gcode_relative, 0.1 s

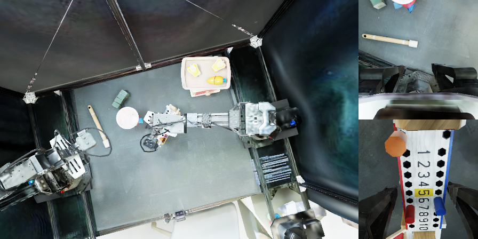R 115 -37 99, -2 -2 -100, 69 72 -2, 58. L 74 279 251, 4 -9 -100, -93 -37 -1, 46. Camera 41 -83 1002, 9 -3 -100, -25 -97 0

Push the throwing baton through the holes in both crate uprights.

T1 G91 G1 X0.0 Y0.1 Z11.8 A1.1 B-0.3 C0.0 S59.3
T2 G91 G1 X-1.5 Y-1.2 Z-12.3 A2.5 B-1.6 C-6.1 S45.8
